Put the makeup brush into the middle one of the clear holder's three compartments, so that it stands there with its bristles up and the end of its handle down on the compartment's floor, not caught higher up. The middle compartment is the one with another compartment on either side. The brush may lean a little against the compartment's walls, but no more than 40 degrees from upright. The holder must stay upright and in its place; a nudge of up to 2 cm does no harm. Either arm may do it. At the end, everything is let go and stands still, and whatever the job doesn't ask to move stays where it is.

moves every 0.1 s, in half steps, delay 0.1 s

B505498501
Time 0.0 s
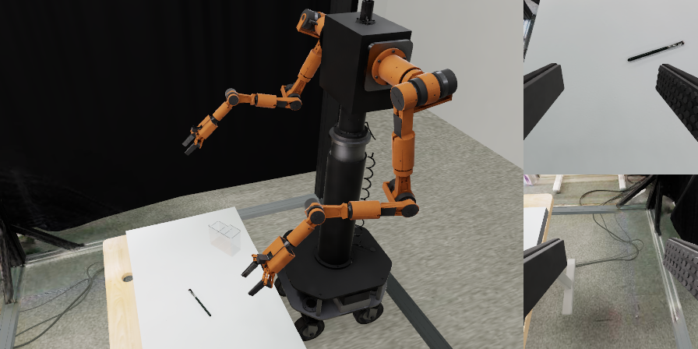C534 R406750663429567479471499596073e536708708 L483767476432569476469502595072e615711514 E500560

R497498503 L504502501 B509497501
R497498503 L504502501 B514495500
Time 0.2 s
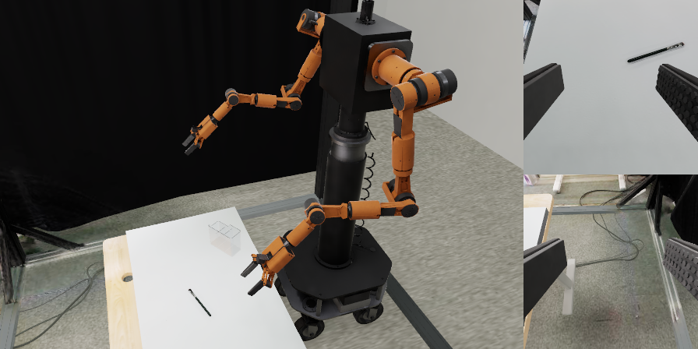C534 R406750663429567479471500596073e536708708 L483766476432569476469502595072e615711514 E500560

B517493500
B519493500
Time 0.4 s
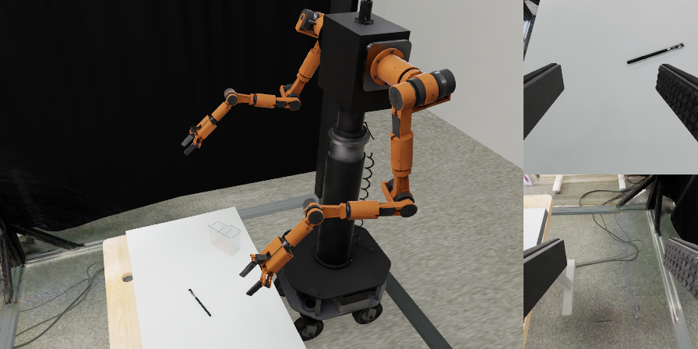C534 R404750663429567479471500596073e535708708 L481767476432569476469502595072e613711514 E500560

B519493500
B519493500
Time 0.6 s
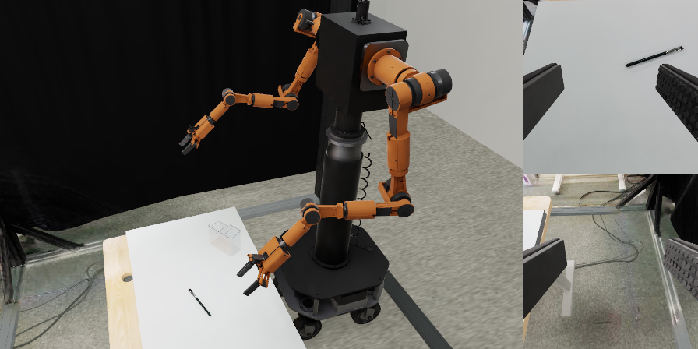C534 R402750663429567479471500596073e532708708 L479767476432569476469502595072e611711514 E500560

B519493500
B519492500
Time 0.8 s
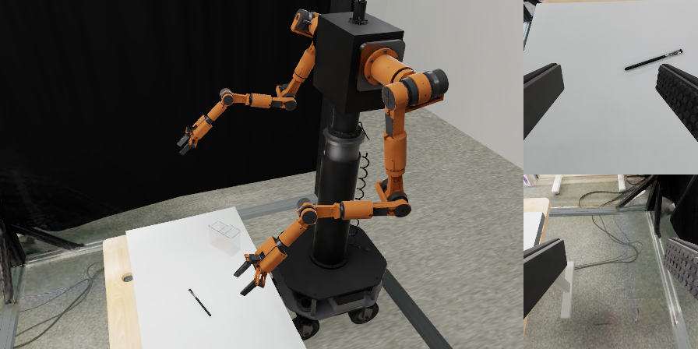C534 R399750663429567479471500596073e530708708 L476767476432569476469502595072e608711514 E500560

B519492500
B519492500
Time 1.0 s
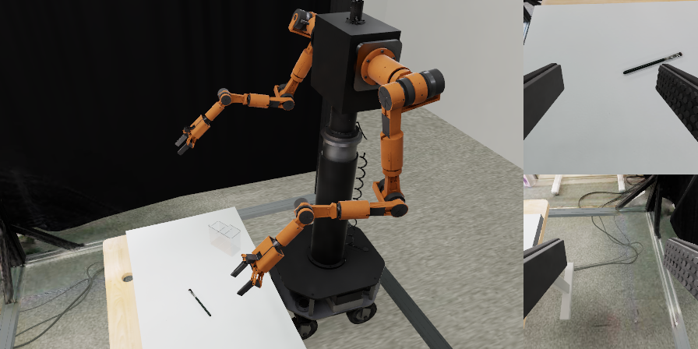C534 R397750663429567479471500596073e527708708 L474767476432569476469502595072e606711514 E500560

B519493500
B519493500
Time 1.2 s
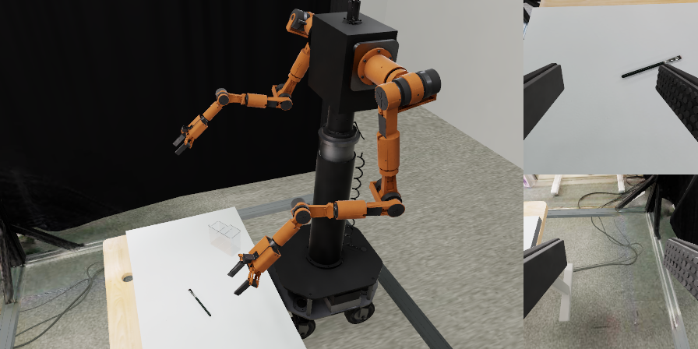C534 R394750663429567479471500596073e525708708 L471767477432569476469502595072e603711514 E500560

B519493500
B519493500
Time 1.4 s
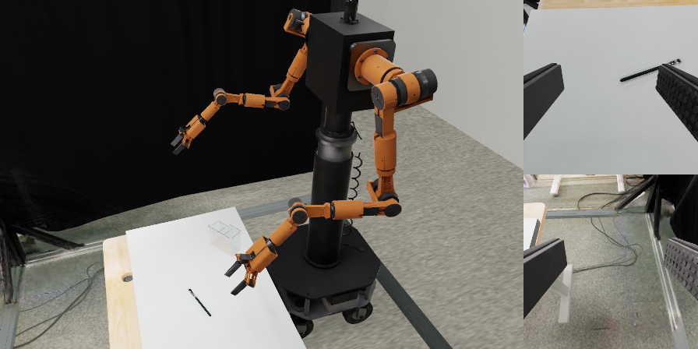C534 R392750663429567479471500596073e522708708 L469767477432569476469502595072e601711514 E500560

B519493500
B519493500
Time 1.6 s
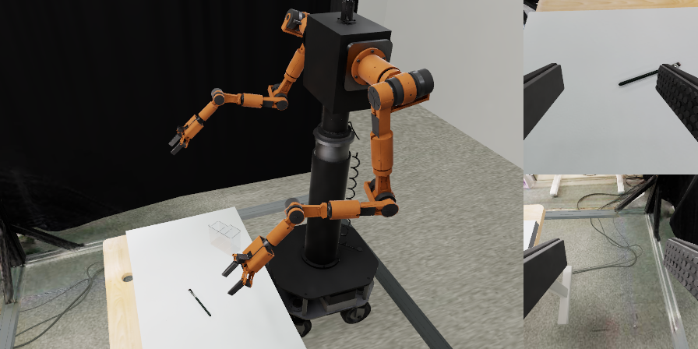C534 R389750663429567479471500596073e520708708 L466767477432569476469502595072e598711515 E500560

B519492500
B519492500
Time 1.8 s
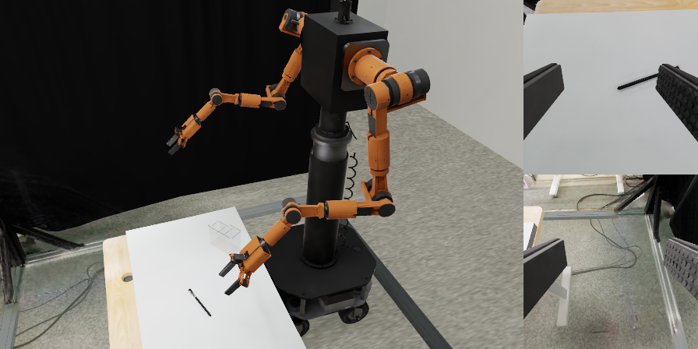C534 R387750663429567479471500596073e517708708 L464767477432569476469502595072e596711515 E500560

B519492500
B519493500
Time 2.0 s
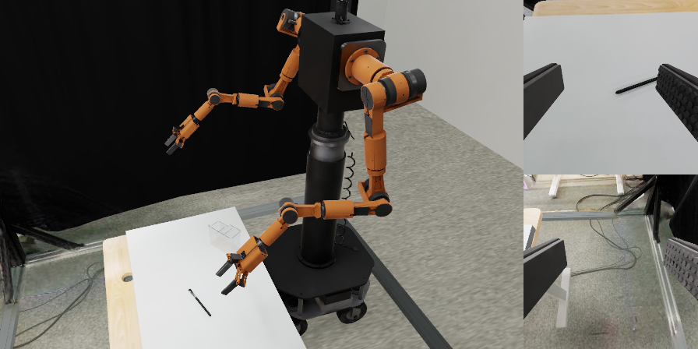C534 R384750664429567479471500596073e515708708 L461767477432569476469502595072e593711515 E500560

B519493500
B519493500
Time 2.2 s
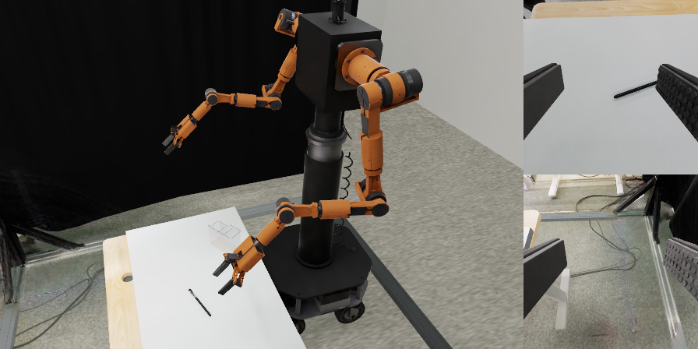C534 R382750664429567479471500596073e512708709 L459767477432569476469502595072e591711515 E500560

B519493500
B519493500
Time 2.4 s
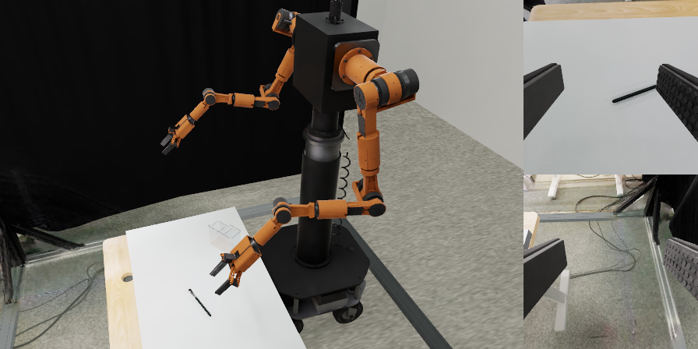C534 R380750664429567479471500596073e510708709 L456767477432569476469502595072e588711515 E500560

B519493500
B519493500
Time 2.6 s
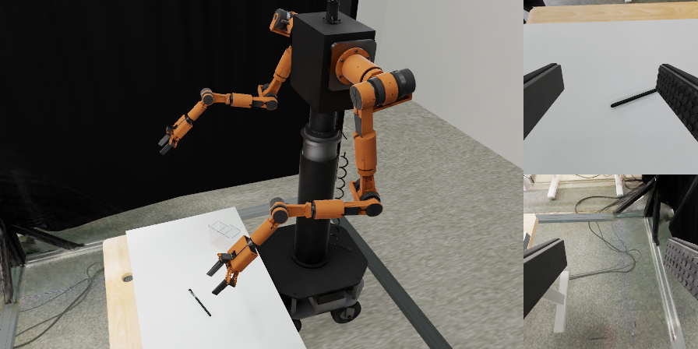C534 R377750664429567479471500596073e507708709 L454767477432569476469502595072e586711515 E500560

B519492500
B519492500
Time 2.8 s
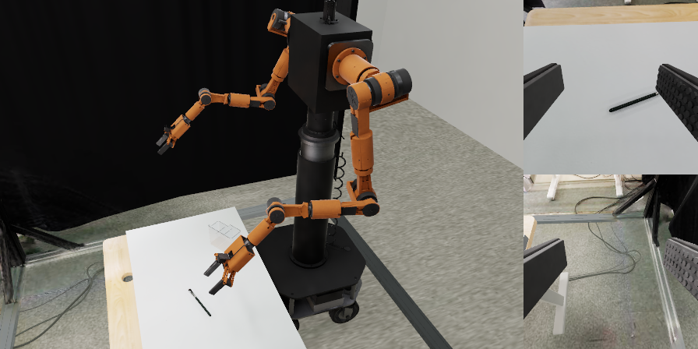C534 R375750664429567479471500596073e505708709 L451767477432569476469502595072e583711515 E500560

B519492500
B519493500
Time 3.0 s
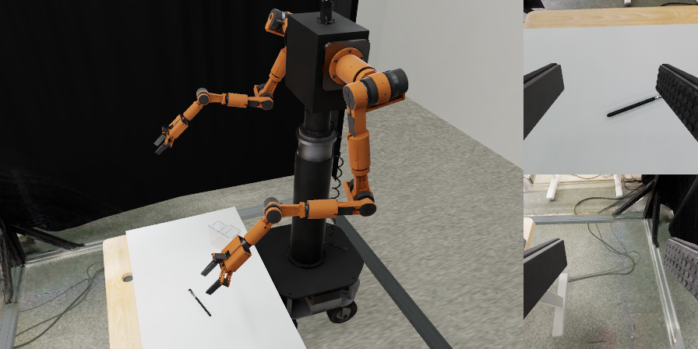C534 R372750664429567479471500596073e502708709 L449767477432569476469502595072e581711515 E500560

B519493500
B519493500
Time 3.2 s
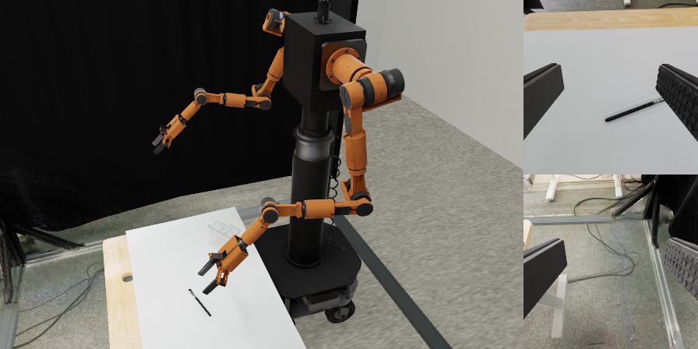C534 R369750664429567479471500596073e499708709 L446767478432569476469502595072e578711515 E500560

B519493500
B519493500
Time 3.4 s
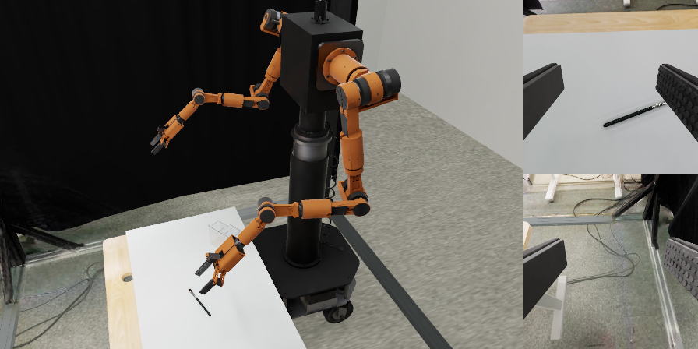C534 R367750664429567479471500596073e497708709 L444767478432569476469502595072e576711515 E500560

B519493500
B519492500
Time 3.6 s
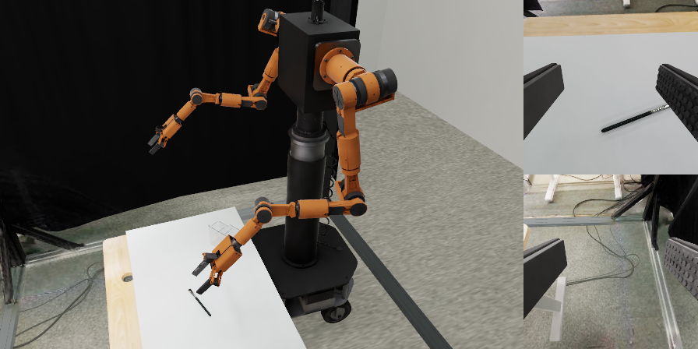C534 R364750664429567479471500596073e494708709 L441767478432569476469502595072e573711515 E500560

B519492500
B519492500
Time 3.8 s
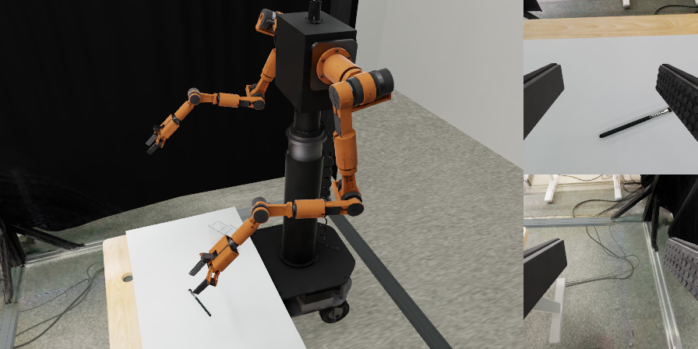C534 R362750664429567479471500596073e492708709 L439767478432569476469502595072e571711516 E500560

B519493500
B519493500
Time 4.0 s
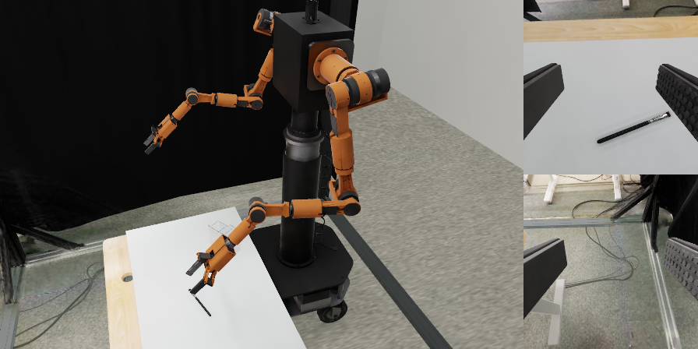C534 R360750664429567479471500596073e490708709 L436767478432569476469502595072e568711516 E500560

B519493500
B519493500
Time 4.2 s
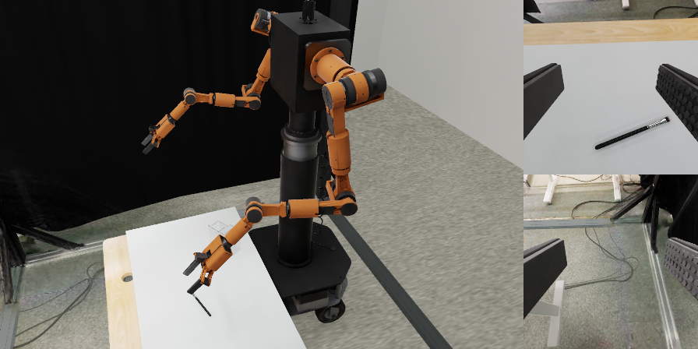C534 R357750665429567479471500596073e487708709 L434767478432569476469502595072e566711516 E500560

B519493500
B519493500
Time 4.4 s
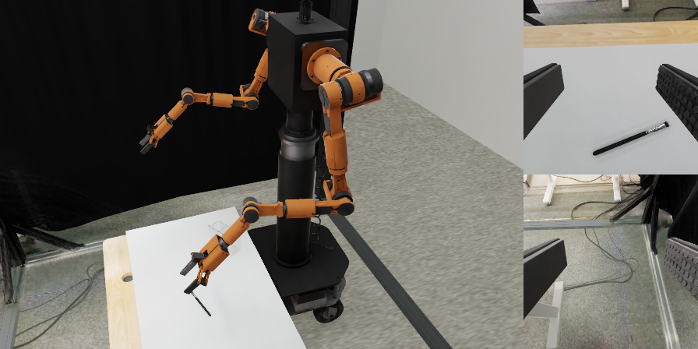C534 R354750665429567479471500596073e484708710 L431767478432569476469502595072e563711516 E500560

B519492500
B519492500
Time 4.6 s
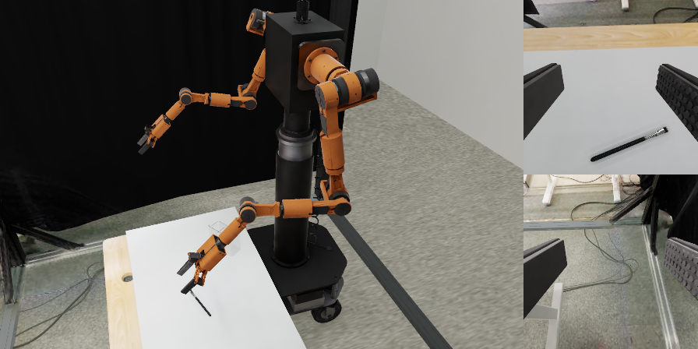C534 R351750665429567479471500596073e482708710 L428767478432569476469502595072e560711516 E500560

B519492500
B519493500
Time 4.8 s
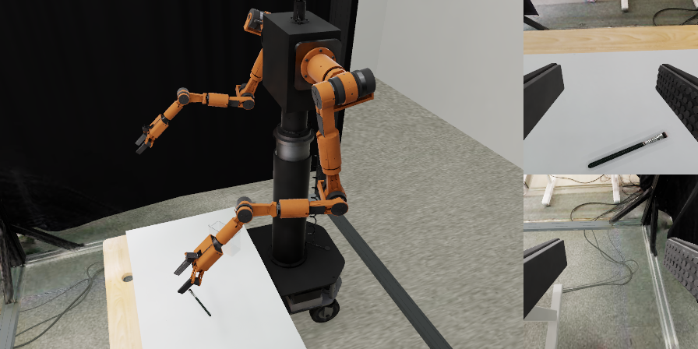C534 R350750665429567479471500596073e480708710 L426767478432569476469502595072e559711516 E500560

B519493500
B519493500
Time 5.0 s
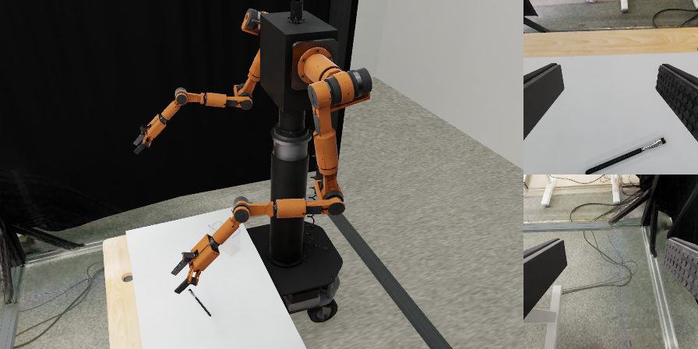C534 R347750665429567479471500596073e477708710 L424767478432569476469502595072e556711516 E500560

B519493500
B519493500
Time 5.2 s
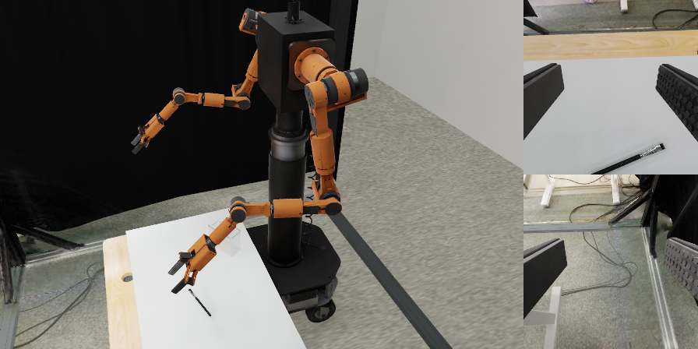C534 R345750665429567479471500596073e475708710 L421767478432569476469502595072e554711516 E500560

B514494500
B510496500
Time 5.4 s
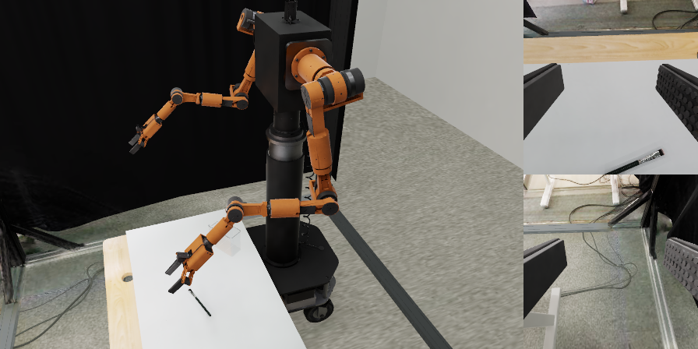C534 R342750665429567479471500596073e473708710 L419767479432569476469502595072e551711516 E500560

B505497500
hold
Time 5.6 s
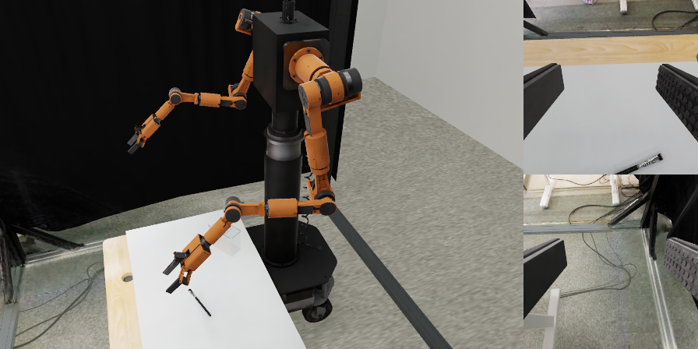C534 R341750665429567479471500596073e471708710 L417767479432569476469502595072e550711516 E500560

hold
hold
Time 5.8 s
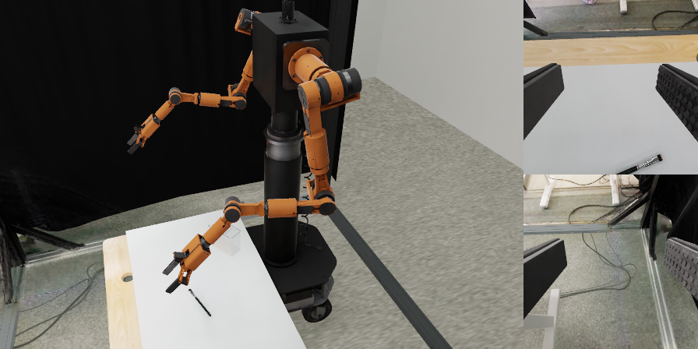C534 R341750665429567479471500596073e471708710 L417767479432569476469502595072e549711516 E500560

L496508505499502497500e494500498
L491528522497510489500e478500495
L486550544494522477500e457500491
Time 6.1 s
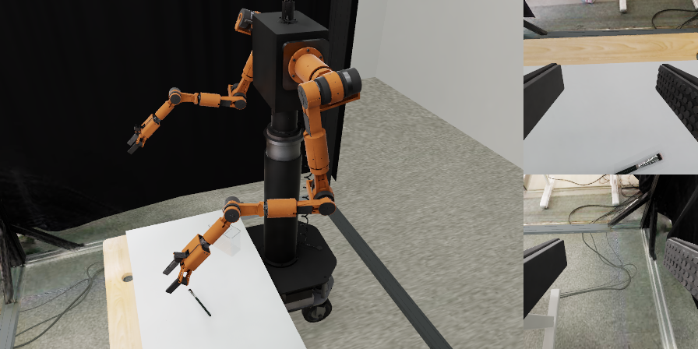C534 R341750665429567479471500596073e471708710 L417769480434572478472504596072e547711516 E500560

L483568562493532469500e438498485
L486576571491540462500e422494482
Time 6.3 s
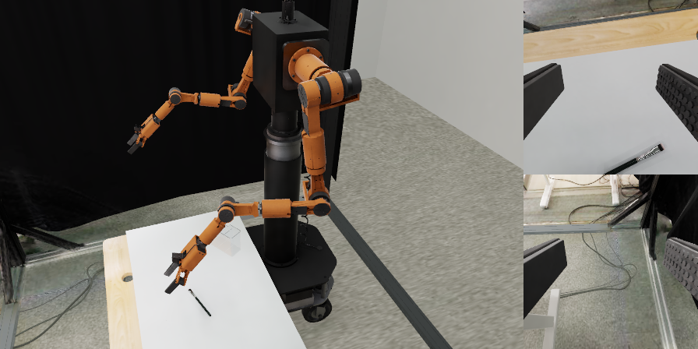C534 R341750665429567479471500596073e471708710 L416775485439577481481509598072e543710515 E500560

L494576574488550457500e410488479
L503570570486556452500e402482478
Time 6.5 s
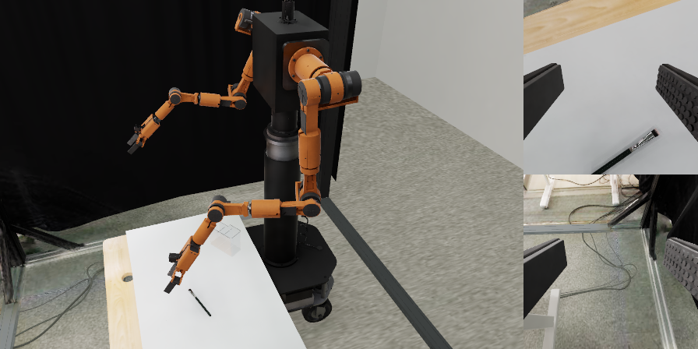C534 R340750665429567479471500596073e471708710 L415784493449585487500514599072e535709513 E500560

L516558557484558449500e396474478
L527540540484560449500e398468477
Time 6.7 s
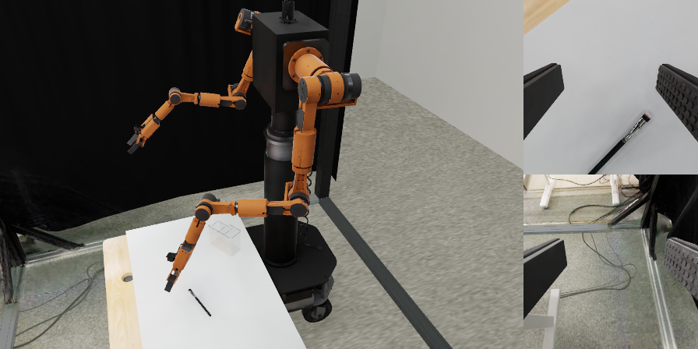C534 R340750665429567479471500596073e471708710 L417791500464593492524518595072e524707511 E500560

L536524519486558452500e404464479
L539508502487552454500e414462482
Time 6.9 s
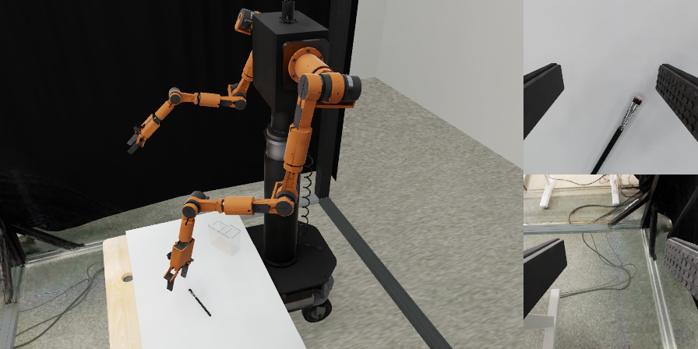C534 R340750665429567479471500596073e471708710 L421796503480598493549516586072e514704508 E500560

L539494489490546459500e423462485
L533486481492538464500e437464487
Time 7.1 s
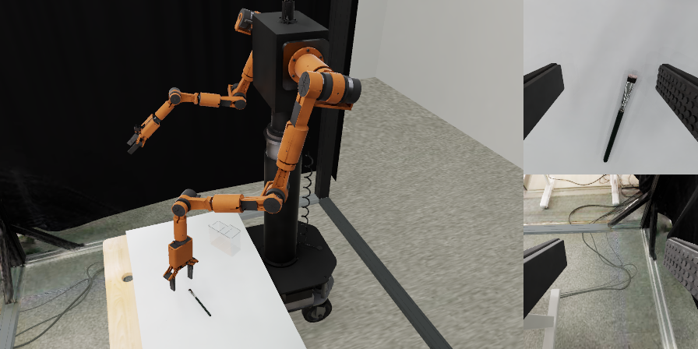C534 R340750665429567479471500596073e471708710 L427796503499599490570508571072e504699506 E500560

L525484480494528473500e452472492
L514488488496516484500e474484496
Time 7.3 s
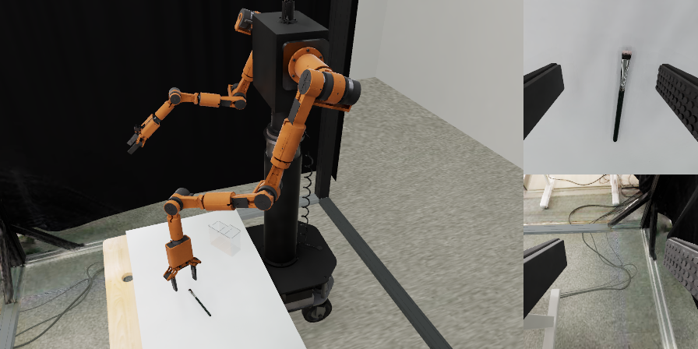C534 R340750665429567479471500596073e471708710 L429794500508599487578502563072e499696505 E500560

L506494495499504496500e490494497
hold
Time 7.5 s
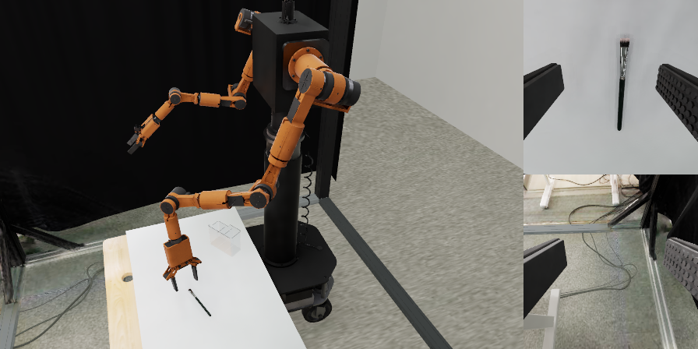C534 R340750665429567479471500596073e471708710 L430794500510599486579501561072e497695505 E500560

hold
hold
